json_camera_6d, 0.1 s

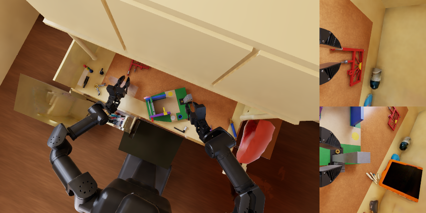R 189 -9 964, -16 -60 78, 97 -22 3, 31. L -235 -197 1099, 31 -84 44, 95 28 -14, 27. Camera 1126, 0 -12 -99
{"right": {"position": [0.189, -0.009, 0.964], "rotation": [-0.151, -0.767, -0.623, 0.975, -0.220, 0.035], "gripper": 0.031}, "left": {"position": [-0.235, -0.197, 1.099], "rotation": [0.001, -0.461, -0.887, 0.949, 0.279, -0.144], "gripper": 0.027}}

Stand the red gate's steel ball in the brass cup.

{"right": {"position": [0.189, -0.009, 0.964], "rotation": [-0.151, -0.768, -0.623, 0.975, -0.219, 0.034], "gripper": 0.032}, "left": {"position": [-0.234, -0.210, 1.104], "rotation": [0.017, -0.437, -0.899, 0.951, 0.285, -0.120], "gripper": 0.027}}
